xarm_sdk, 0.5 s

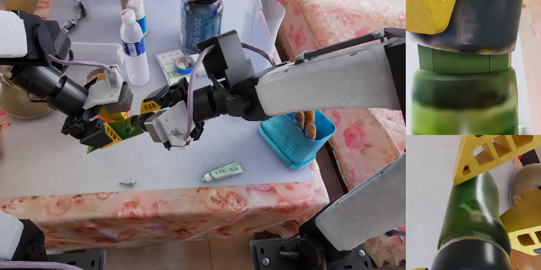R 248 44 171, 10 85 -51, 52 39 76, 39. L 253 113 144, -7 -63 -78, -100 10 1, 45. Camera -91 -1 608, 57 -9 -82, -8 -100 6
right.set_servo_cartesian([248.3, 44.1, 170.8, 123.8, -23.9, 158.3])
right.set_gripper_position(352)
left.set_servo_cartesian([252.9, 113.5, 143.8, 178.9, -39.1, -94.9])
left.set_gripper_position(410)

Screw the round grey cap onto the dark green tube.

right.set_servo_cartesian([247.2, 50.0, 166.7, 159.9, -57.2, 107.7])
right.set_gripper_position(256)
left.set_servo_cartesian([251.8, 110.6, 145.7, 179.1, -40.3, -95.1])
left.set_gripper_position(318)
